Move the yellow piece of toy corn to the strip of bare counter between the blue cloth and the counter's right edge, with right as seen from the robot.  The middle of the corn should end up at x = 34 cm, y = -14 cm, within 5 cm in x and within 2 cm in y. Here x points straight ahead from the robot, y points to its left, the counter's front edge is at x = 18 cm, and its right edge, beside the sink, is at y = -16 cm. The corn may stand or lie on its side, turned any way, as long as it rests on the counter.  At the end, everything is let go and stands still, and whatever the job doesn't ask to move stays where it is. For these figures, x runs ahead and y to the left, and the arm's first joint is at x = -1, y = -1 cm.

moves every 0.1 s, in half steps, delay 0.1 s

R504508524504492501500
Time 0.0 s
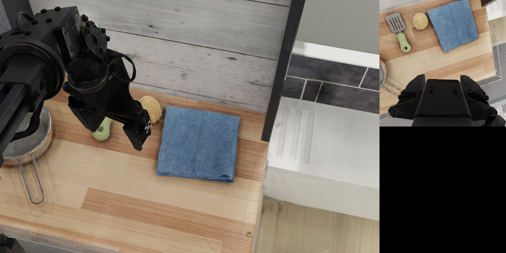C558 R482622324517598500413515548057

R509520544508480502500
R513528561511476505500
R511536563509478506500
R514530549507484504500
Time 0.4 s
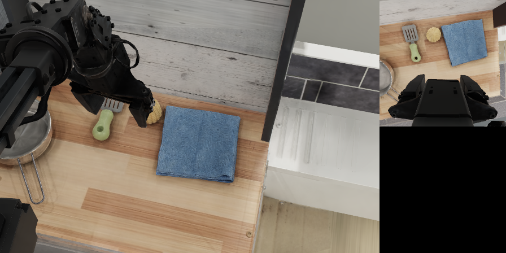C558 R482624333515598510407511535057

R515536547507482504500
R514540549507480506500
R514542543505484503500
R513526522504494501500
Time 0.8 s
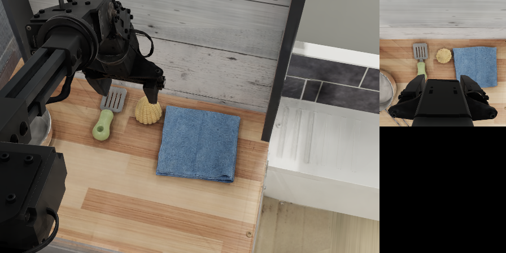C558 R483630344509598518402505521057

R509526513501494502500
R508526517503490503500
R509528515503490503500
R509526513504492501500
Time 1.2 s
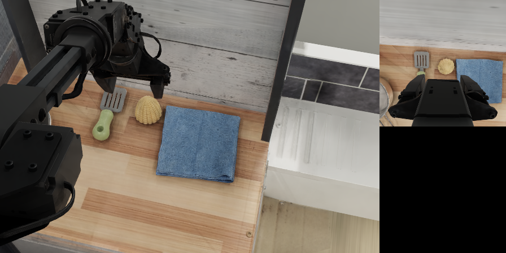C558 R483635349506597522401503515057

R508518508
R505516503499498502500
R505516503501496502500
R507518504502496501500
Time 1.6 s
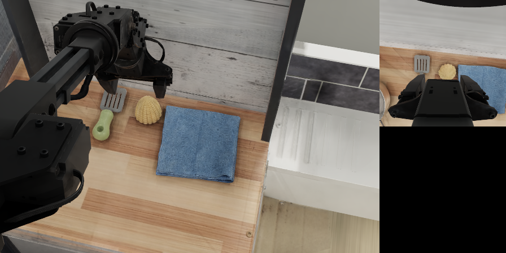C558 R484637351504597524401501511057

R507518504502496501500
R506518502502496501500
R506512500
R505508497
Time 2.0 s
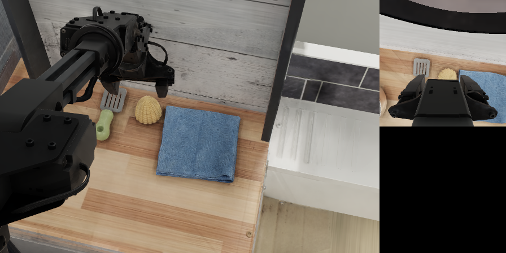C558 R484640352503596527400501508057

R505508495
R505506495
R503504497
R503506497
R505506497
R503504497
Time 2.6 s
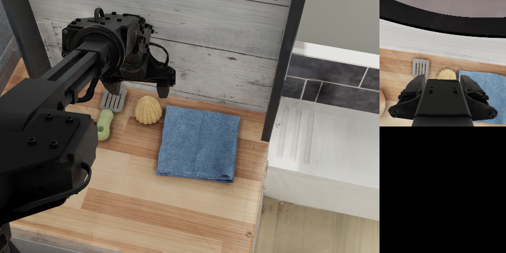C558 R484640352503596527400501508057

hold
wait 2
R504514499
R507528498
R507532498
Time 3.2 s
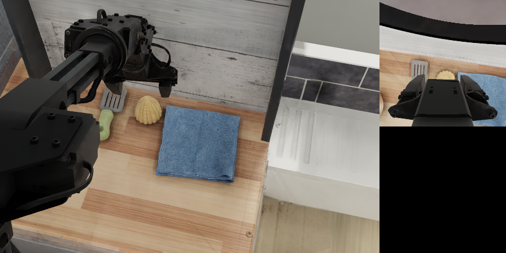C558 R485641353503596528400501507057

R505528495
R501526496
R499520496
R499520496
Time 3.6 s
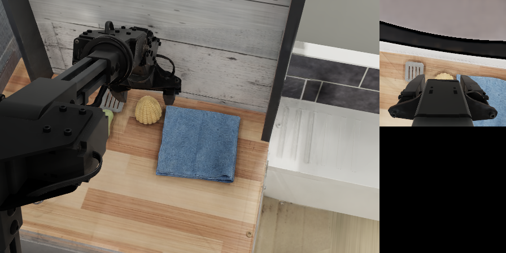C558 R486646353503596528400501508057

R499518496
R499516496
R499514498
R499510498498500501460
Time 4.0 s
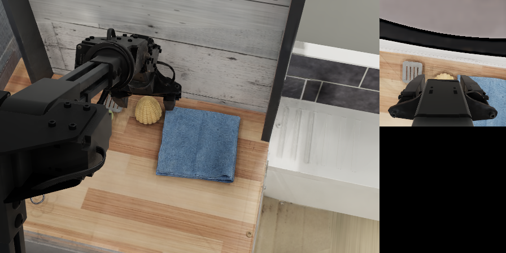C558 R486649353503596528400501508057

R499506496498500501460
R499504498498500499460
R501502498498500499468
R501502496498500499468
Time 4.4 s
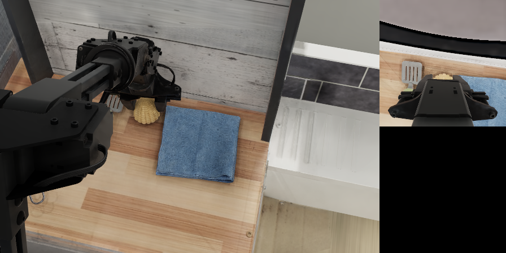C558 R486650353503596528400501508033

R501502496498500499468
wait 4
R498480493500492500490
R497460489500484500490
R499452487502474501490
R501448488501468502490
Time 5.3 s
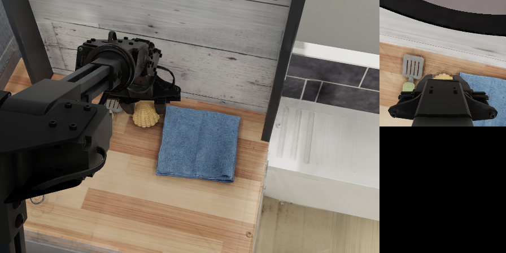C558 R485649351501597526400502498033

R513450483502468501490
R520456478504466501490
R527468474504466501490
R536478472502468501490
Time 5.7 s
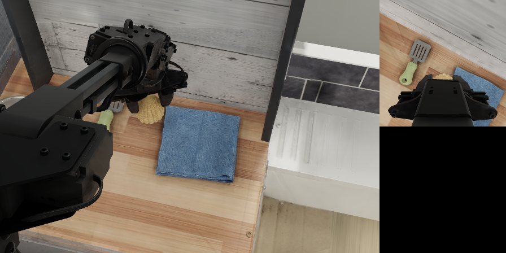C558 R488641347494597525405502470033

R539486471501468502490
R538490473501470502490
R538492473502470501490
R538492473502468501490
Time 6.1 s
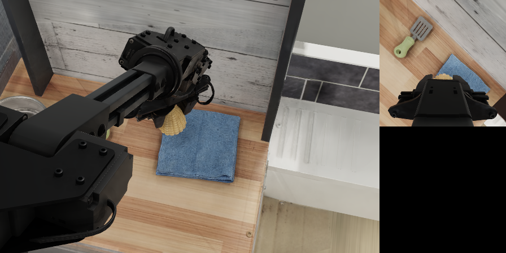C558 R495640342488597522416502446033

R539492471501468502490
R538492473501468502490
R540496475502468501490
R539498477502468501490
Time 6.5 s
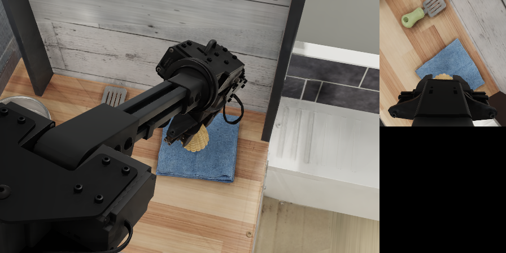C558 R502640335482597517434501425033

R541500478499468502490
R542500480502468501490
R526504486500482500490
R521506489498486499490
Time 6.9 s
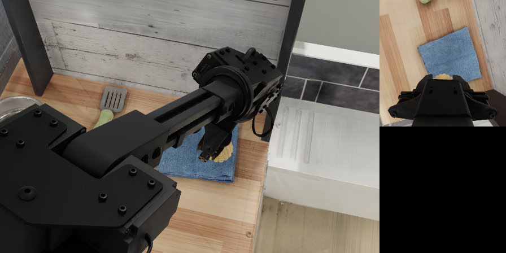C558 R509640331479597514453503412033

R523504491500478500490
R525506492500478500490
R520504493498486499490
R516502494498490499490
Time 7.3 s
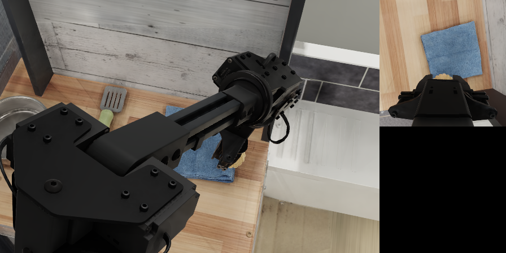C558 R513641329477597512465503406033

R514504493500488500490
R516504494501486498490
R516504494499486498490
R514502495498488499490
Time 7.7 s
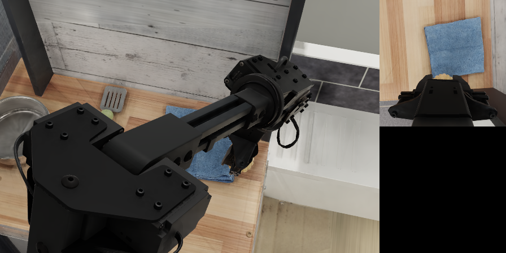C558 R515642328476597510473503404033

R511500497500492500490
R509500498
R504498499
hold
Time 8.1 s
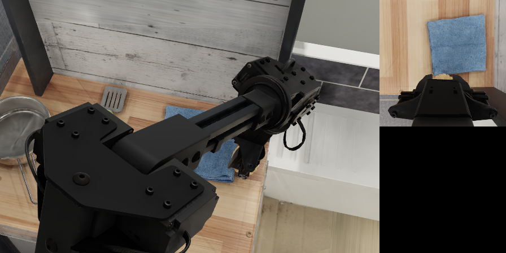C558 R517643328476597508477503403033

R502496501
R502496501
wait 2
R504512499
R504524499
R504528499
R505526497
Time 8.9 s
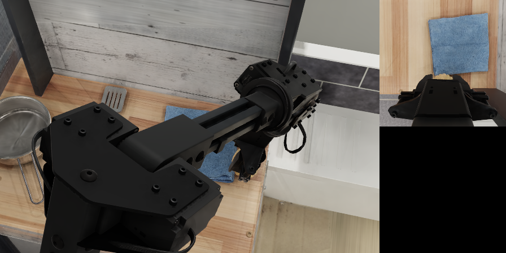C558 R517645327475597507478501402033

R506522500
R504520499
R504516501
R504518501
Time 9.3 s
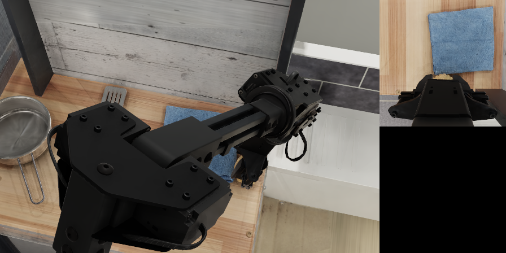C558 R518648327475597506479501402033

R502518501
R499512502
R501508502
R501508502
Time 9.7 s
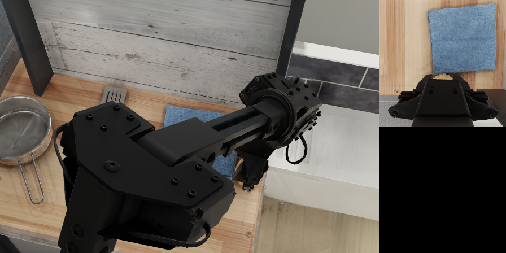C558 R518650327475597506479501402033

R499508502
R501508502
R501508502
R500508500
R500506500
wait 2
R499504498
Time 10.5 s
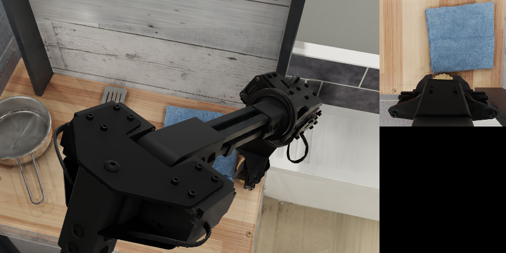C558 R519650327476597507479502402033

R499504498
hold
R500502500500500500517
R500502500500500500517
R500502500498500501514
R500488500
R499488502
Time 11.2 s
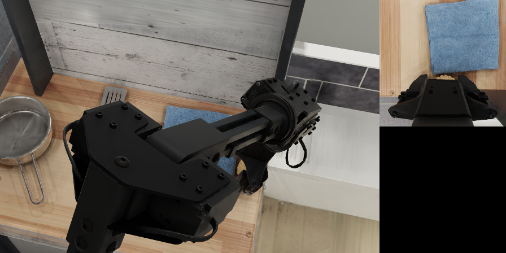C558 R519652327476597506478501402049

R500490500
R499492502
R499474502500500500507
R496454501500500500507
R494430500
R496410501
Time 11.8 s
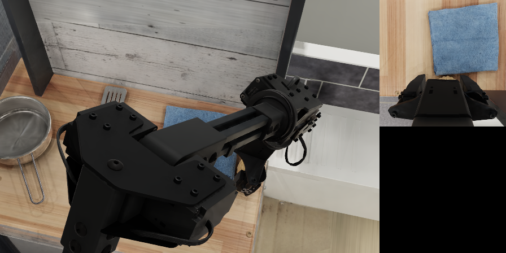C558 R517648326474596505478499402055

R495410497
R492418492
R493452496
R500480500
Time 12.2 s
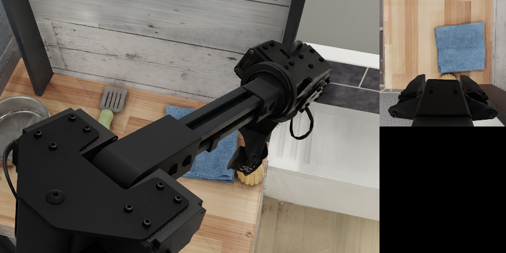C558 R516633325474596506478500402055

R498494499
R498496499
hold
R500496500
hold
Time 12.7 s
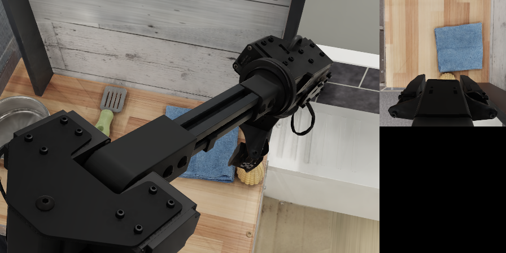C558 R516632325474596507478501402055

hold
hold
hold
hold
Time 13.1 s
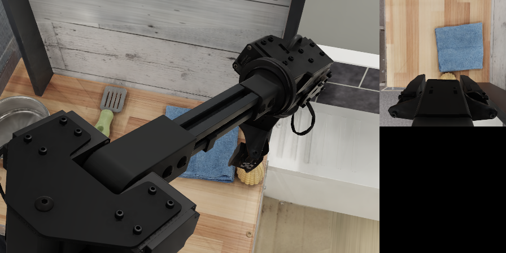C558 R516632325475597506478501402055

hold
hold
hold
hold
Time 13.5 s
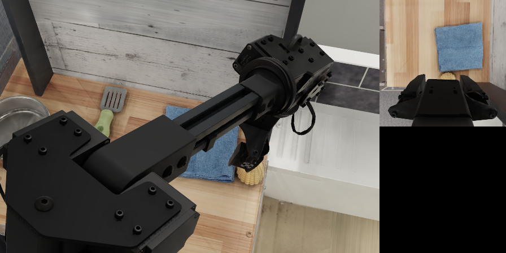C558 R516632325475597506478501402055

hold
hold
hold
hold
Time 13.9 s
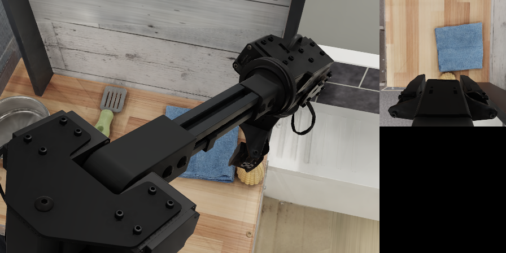C558 R516632325475597506478501402055

done
